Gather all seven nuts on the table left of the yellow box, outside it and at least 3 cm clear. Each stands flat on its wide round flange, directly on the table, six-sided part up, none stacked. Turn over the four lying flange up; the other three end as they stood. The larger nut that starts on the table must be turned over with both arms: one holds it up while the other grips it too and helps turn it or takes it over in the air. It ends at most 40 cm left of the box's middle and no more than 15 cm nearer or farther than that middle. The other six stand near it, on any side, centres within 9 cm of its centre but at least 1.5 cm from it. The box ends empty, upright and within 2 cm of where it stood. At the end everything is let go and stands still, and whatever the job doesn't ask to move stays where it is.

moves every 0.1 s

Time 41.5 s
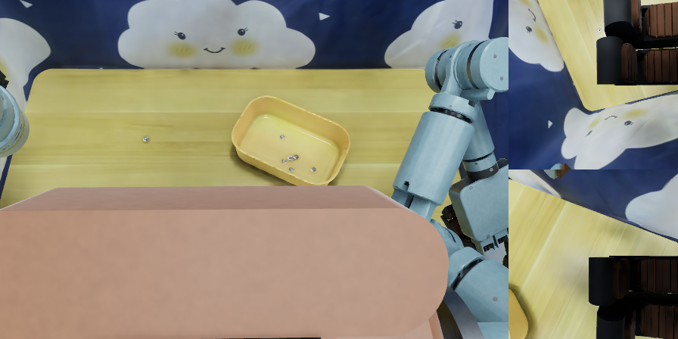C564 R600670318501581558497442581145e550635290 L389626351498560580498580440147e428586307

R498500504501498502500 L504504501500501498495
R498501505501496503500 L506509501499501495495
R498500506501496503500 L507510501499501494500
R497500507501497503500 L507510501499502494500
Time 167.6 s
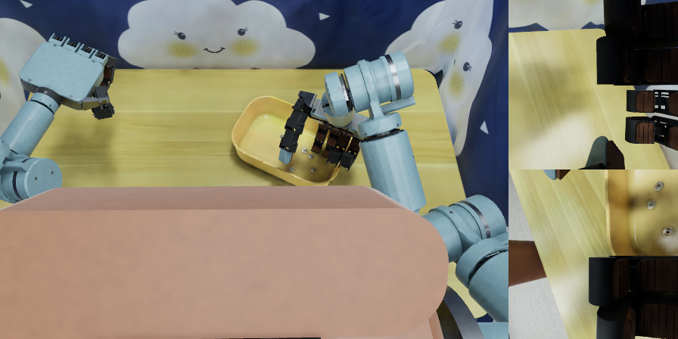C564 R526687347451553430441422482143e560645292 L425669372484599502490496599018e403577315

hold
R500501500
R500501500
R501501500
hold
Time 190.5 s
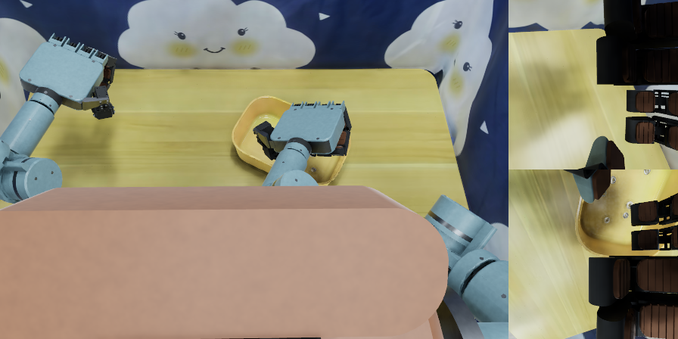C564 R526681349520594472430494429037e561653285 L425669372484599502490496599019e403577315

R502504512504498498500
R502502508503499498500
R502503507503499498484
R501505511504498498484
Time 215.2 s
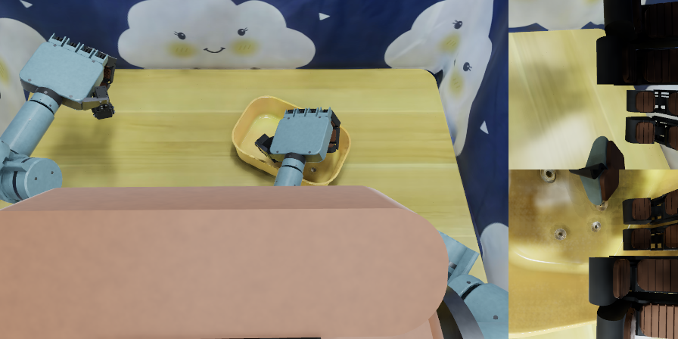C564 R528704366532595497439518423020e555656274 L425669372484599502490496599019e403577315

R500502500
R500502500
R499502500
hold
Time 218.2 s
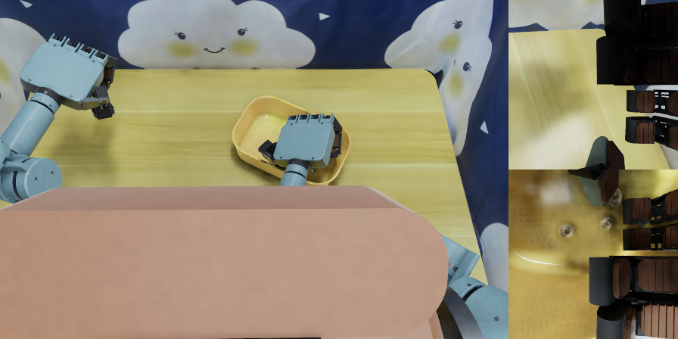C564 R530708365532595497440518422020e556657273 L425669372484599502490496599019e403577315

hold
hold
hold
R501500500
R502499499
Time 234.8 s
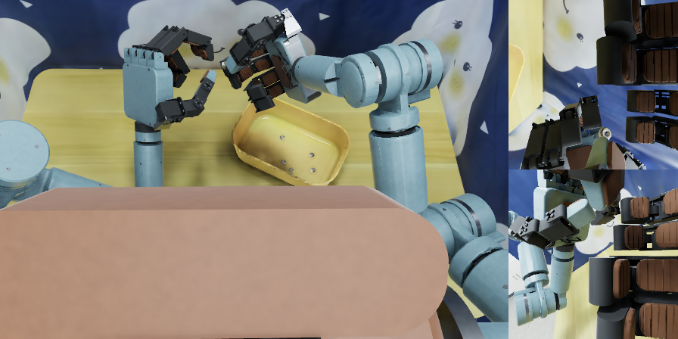C564 R487640365407507464508408461008e556642292 L482635364582538544479450584019e415628309

L502501500507501502500e498514494
L501501500506501501500
L501501500504500501500
L502501500505501501500
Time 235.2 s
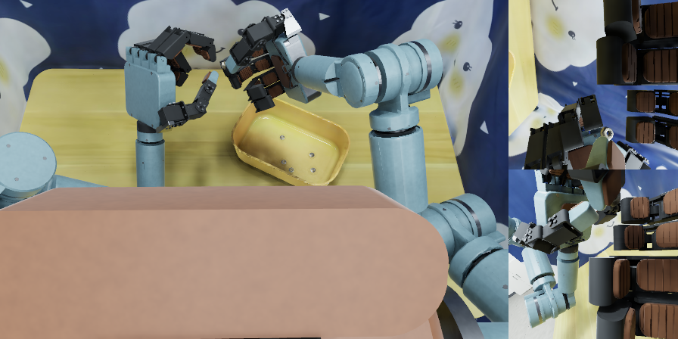C564 R487640365407507464508408461008e556642292 L483635364581536546480442579019e416632307

L502500499507502501500
L502501499507501502500
L502501500507501502500
L501500500504501501500e498512493
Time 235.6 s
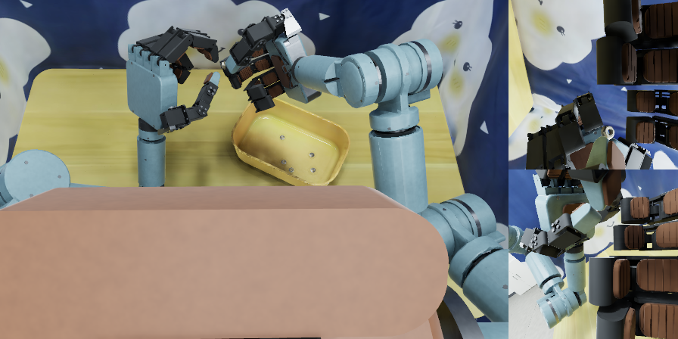C564 R487640365407507464508408461008e556642292 L484634364582533547484434574019e417636304

Le496507497
L498501501
hold
hold
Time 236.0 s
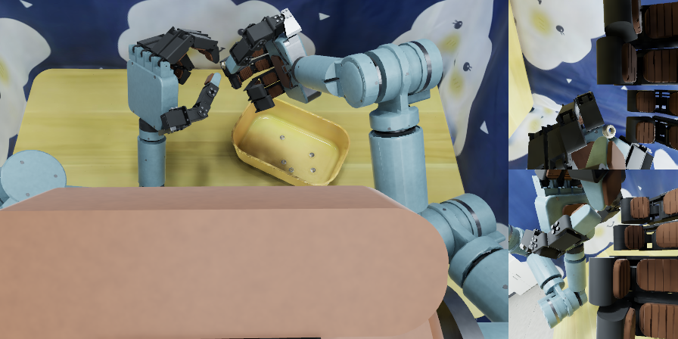C564 R487640365407507464508408461008e556642292 L484635364582533547484434573019e416638303

hold
L500502500
L499503501
L499503501
L500503500
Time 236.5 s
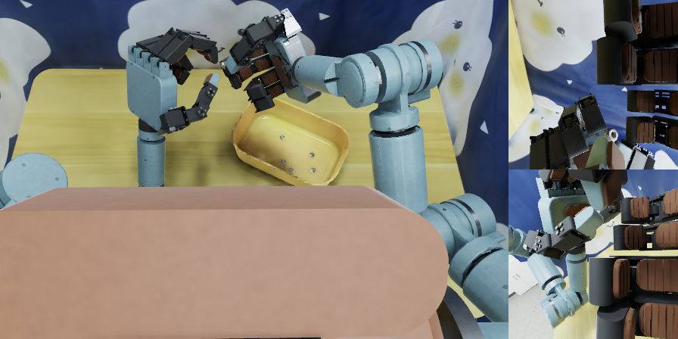C564 R487640365407507464508408461008e556642292 L483636364582533548484434573019e417639302

L500503500
L499503501
L499503501
L500502501e497507496
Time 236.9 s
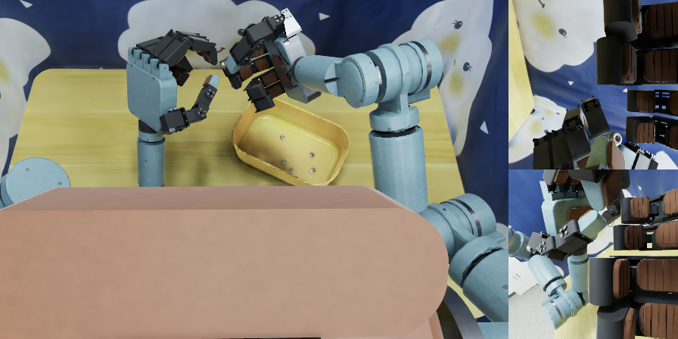C564 R487640365407507464508408461008e556642292 L483637364582533547484434573019e417640301

L500502500e497507496
L498503501
L499503501
L499502501
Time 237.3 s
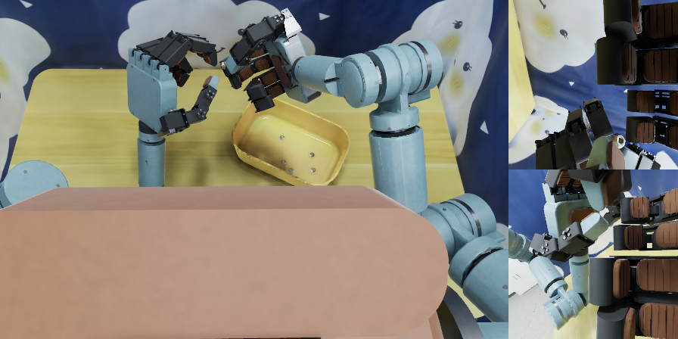C564 R487640365407507464508408461008e556642292 L483638365582533548484434573019e417642300

L500501500499500499500
L501501500
L502501500
L502501500
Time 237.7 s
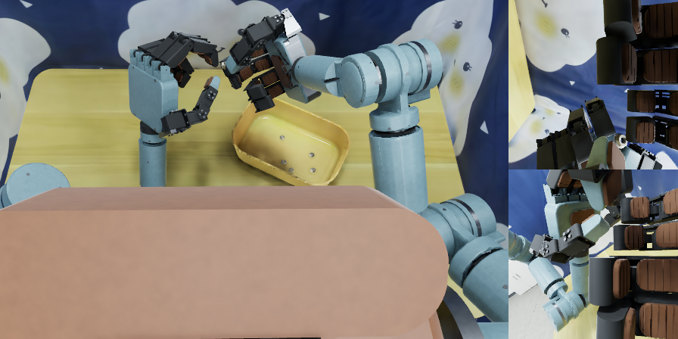C564 R487640365407507464508408461008e556642292 L483638365582532547483434574019e417643299

hold
Le497505498
Le497504498
hold
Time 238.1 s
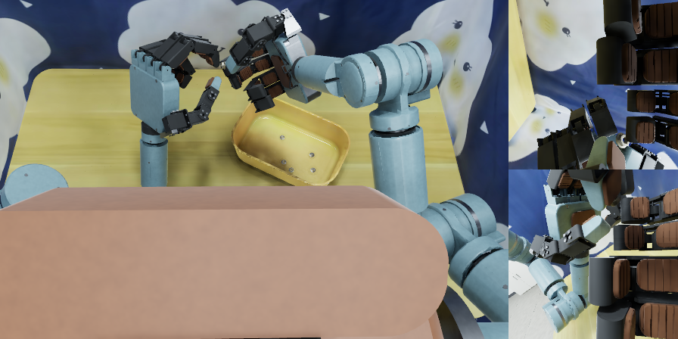C564 R487640365407507464508408461008e556642292 L484639365582532547483435574019e417644298

hold
hold
hold
hold
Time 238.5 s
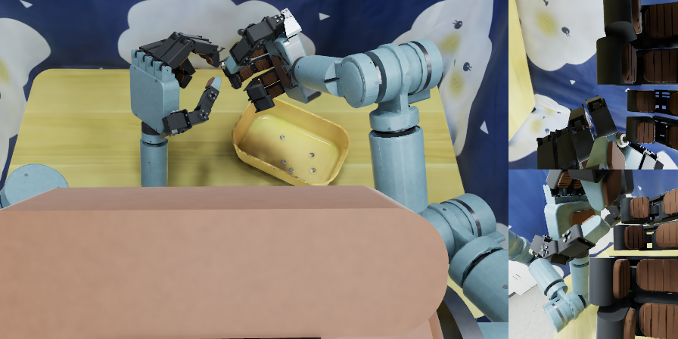C564 R487640365407507464508408461008e556642292 L484638365582532547483435574019e417644298

L501500500
hold
hold
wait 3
L501500501
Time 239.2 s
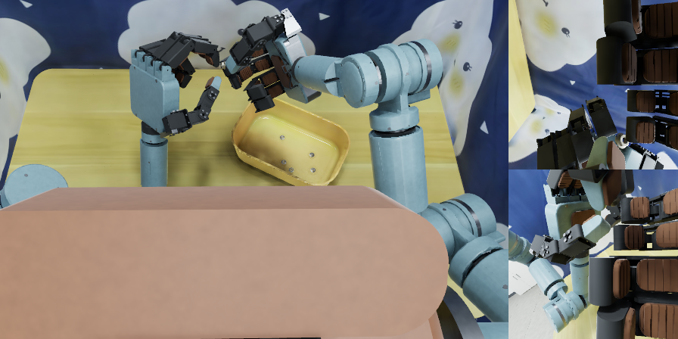C564 R487640365407507464508408461008e556642292 L484638365582532547483435574019e417644298

L501501501
hold
hold
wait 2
L501500500
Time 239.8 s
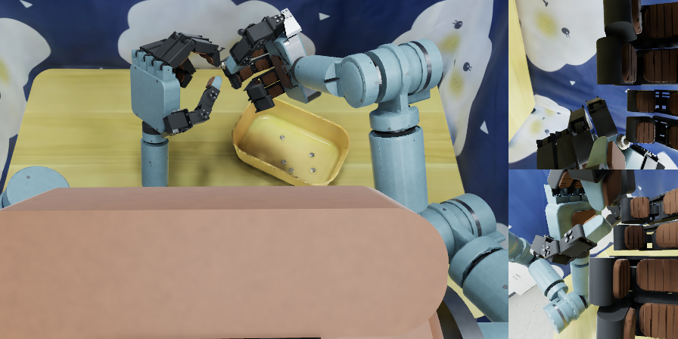C564 R487640365407507464508408461008e556642292 L484638365582532547483435574019e418644298

hold
hold
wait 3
L501500500
hold
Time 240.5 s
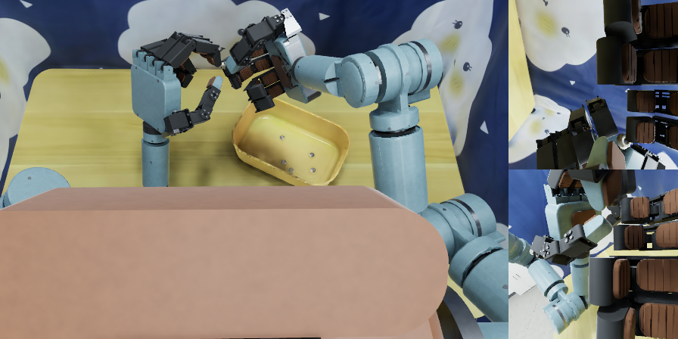C564 R487640365407507464508408461008e556642292 L484638365582532547483435574019e418645298

hold
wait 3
L499499500
L497499500
L498496504
